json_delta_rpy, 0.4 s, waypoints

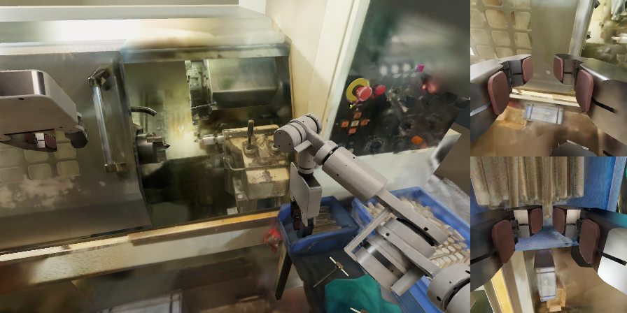R 565 -248 63, -9 -9 -99, -99 -11 10, 22. L 506 409 506, 63 30 -72, 35 -93 -8, 44. Base. Camera 58 1 806, 80 0 -60, 0 -100 0

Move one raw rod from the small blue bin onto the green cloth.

{"right": {"position": {"x": 2.0, "y": 4.0, "z": 0.0}, "rotation": {"roll": 0.0, "pitch": -0.5, "yaw": -0.5}, "grip": 0.17}, "left": {"position": {"x": -0.1, "y": 0.8, "z": 0.8}, "rotation": {"roll": -0.3, "pitch": 0.0, "yaw": 0.1}}, "base": {"forward": 0.0, "left": 0.1, "turn_left": -0.1}}
